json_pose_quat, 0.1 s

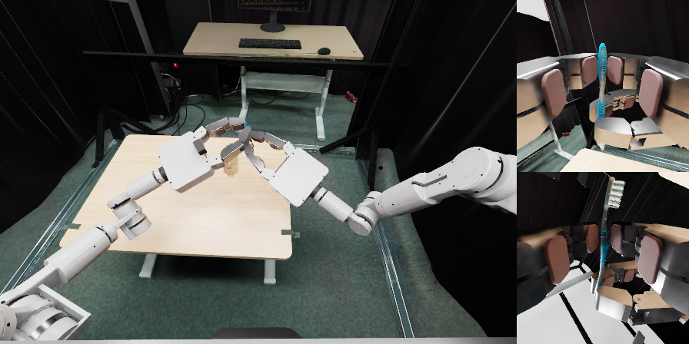R 715 23 236, 66 73 17, -61 66 -44, 29. L 674 24 321, 41 -86 30, -83 -49 -28, 19. Base. Camera 63 -2 791, 67 -1 -74, -1 -100 1
{"right": {"position": [0.715, 0.023, 0.236], "rotation": [0.752, -0.389, 0.512, 0.144], "gripper": 0.029}, "left": {"position": [0.674, 0.024, 0.321], "rotation": [0.326, 0.446, -0.386, 0.739], "gripper": 0.019}, "base": [0.000, 0.000, 0.000]}

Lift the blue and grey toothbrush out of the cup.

{"right": {"position": [0.716, 0.023, 0.236], "rotation": [0.753, -0.389, 0.511, 0.146], "gripper": 0.015}, "left": {"position": [0.674, 0.023, 0.321]}}
